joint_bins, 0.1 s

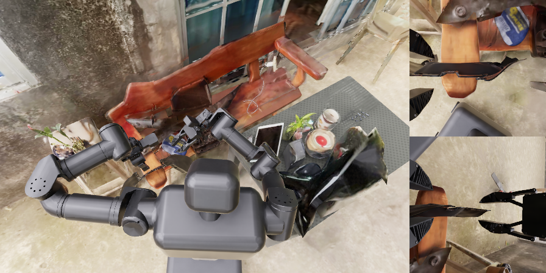R joints -55 -7 56 -76 -11 16 85, 377 168 148, -50 68 -54, 80 60 1, 37. L joints 27 95 33 -141 75 80 -19, 290 318 128, 8 -11 -99, -84 -54 0, 41. Camera -151 22 1223, 49 0 -87, 3 -100 1

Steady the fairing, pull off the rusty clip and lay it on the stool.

129 131 130 130 129 128 126 96 138 140 127 134 140 119 142 87
